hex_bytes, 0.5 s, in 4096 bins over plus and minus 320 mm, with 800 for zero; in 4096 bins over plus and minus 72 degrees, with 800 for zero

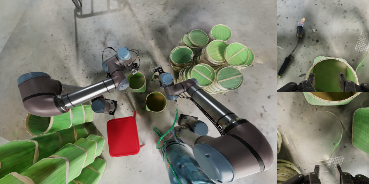R 135 852 289, 2 93 36, -99 -2 10, 36. L -151 785 357, -5 99 12, 99 4 10, 50. Camera 1137, -10 98 16, 100 10 0

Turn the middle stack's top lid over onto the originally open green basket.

69B48E6F08238F38679668008008008008008006CD
